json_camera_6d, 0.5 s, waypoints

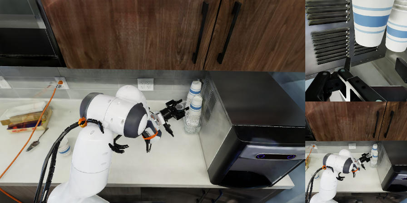R 199 16 1022, 88 -46 13, -42 -60 68, 74. Camera 1004, 2 -73 -68
{"arm": {"position": [0.199, 0.016, 1.022], "rotation": [0.232, 0.654, 0.720, -0.418, -0.601, 0.681], "gripper": 0.074}}

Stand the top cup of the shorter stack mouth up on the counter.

{"arm": {"position": [0.199, 0.020, 1.040], "rotation": [0.212, 0.632, 0.745, -0.451, -0.613, 0.648], "gripper": 0.073}}
